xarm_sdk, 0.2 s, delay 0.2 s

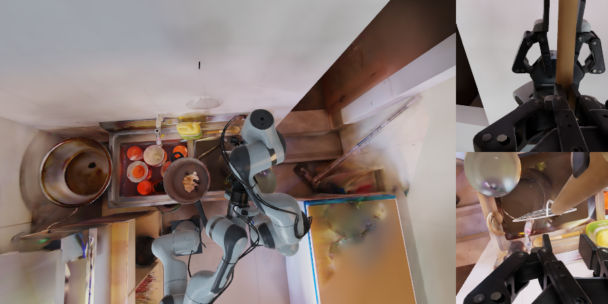R 438 -128 635, -4 6 -100, 24 97 5, 36. L 359 -115 703, 94 -24 25, 23 97 6, 10. Camera 267 -11 1568, 16 -5 -99, -11 -99 3
right.set_servo_cartesian([438.4, -127.8, 635.1, 177.3, -3.0, 166.5])
right.set_gripper_position(348)
left.set_servo_cartesian([359.3, -114.6, 703.3, 12.3, 75.0, -1.4])
left.set_gripper_position(97)

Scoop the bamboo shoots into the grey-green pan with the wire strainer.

right.set_servo_cartesian([428.8, -125.4, 630.7, 177.2, -2.9, 166.6])
right.set_gripper_position(359)
left.set_servo_cartesian([359.2, -114.8, 703.1, 12.2, 74.9, -1.5])
left.set_gripper_position(0)
